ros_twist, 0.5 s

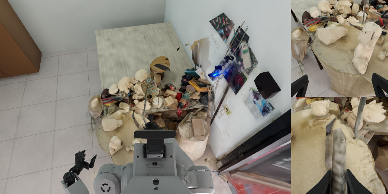R 503 40 105, 63 46 -63, 40 -88 -24, 22. L 214 434 235, 84 -33 -43, -37 -93 -1, 89. Camera -142 28 1487, 56 2 -83, 1 -100 -1

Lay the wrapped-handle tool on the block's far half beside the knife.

right_twist: {linear: {x: 0.078, y: 0.225, z: -0.065}, angular: {x: -0.04, y: 0.21, z: 0.57}}
right_gripper: {position: 0.000}
left_twist: {linear: {x: 0.000, y: 0.000, z: 0.000}, angular: {x: 0.00, y: 0.00, z: 0.00}}
left_gripper: {position: 0.089}
